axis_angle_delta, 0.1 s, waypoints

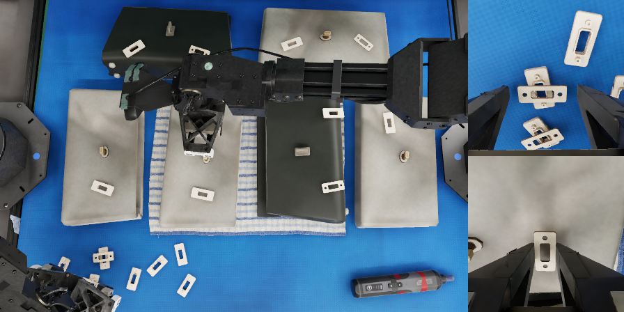R 53 65 72, 0 -2 -100, 100 -10 1, 14. L -239 277 18, 2 1 -100, 33 94 1, 52. Camera -159 12 778, 21 1 -98, 1 -100 -1

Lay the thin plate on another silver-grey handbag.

right position: 0.1 0.0 -0.1; rotation: -0.78 0.13 0.61 0.7; gripper: 0.0
left position: 0.0 0.0 0.0; rotation: 0.37 -0.68 0.64 0.2; gripper: 5.2
